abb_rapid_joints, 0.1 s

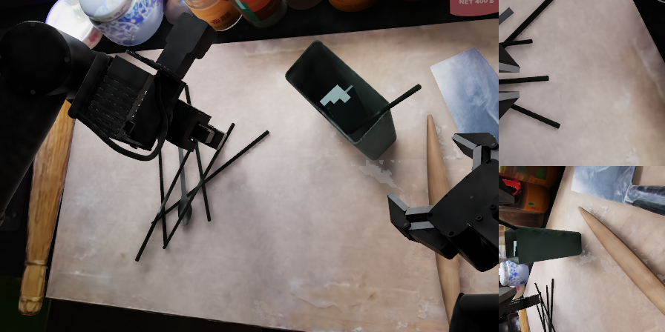R joints 39 -15 1 -148 -162 -47 -47, 281 -156 174, 54 54 -64, -71 70 -1, 81. L joints -26 29 -35 -90 95 88 60, 366 163 63, 9 -5 -99, -47 -88 0, 20. Camera 144 -195 735, 23 39 -89, 9 -92 -37
T_ROB_R: MoveAbsJ [38.8,-15.2,0.7,-147.6,-162.5,-46.7,-46.7], vmax, fine, tool0;
T_ROB_R: g_MoveTo 81.3;
T_ROB_L: MoveAbsJ [-25.9,28.7,-35.2,-89.8,95.4,87.8,59.8], vmax, fine, tool0;
T_ROB_L: g_MoveTo 19.6;

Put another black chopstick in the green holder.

T_ROB_R: g_MoveTo 81.9;
T_ROB_L: MoveAbsJ [-27.4,26.8,-35.6,-84.6,100.8,87.9,66.4], vmax, fine, tool0;
T_ROB_L: g_MoveTo 20.4;
